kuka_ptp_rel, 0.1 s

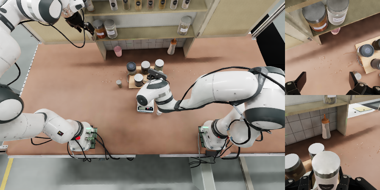R joints 65 11 5 -121 -60 107 131, 366 -99 255, 74 -38 -55, -46 -89 -1, 43. L joints -32 -10 15 -106 2 111 2, 557 375 475, 24 -9 -97, -34 -94 0, 84. Camera -92 24 1048, 36 1 -93, -1 -100 -1

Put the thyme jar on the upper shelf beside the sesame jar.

R: PTP_REL {A1 -1.37, A2 -2.69, A3 -1.14, A4 -1.24, A5 -1.11, A6 1.77, A7 -3.01}
R: GRIP(20.0)
L: GRIP(84.8)
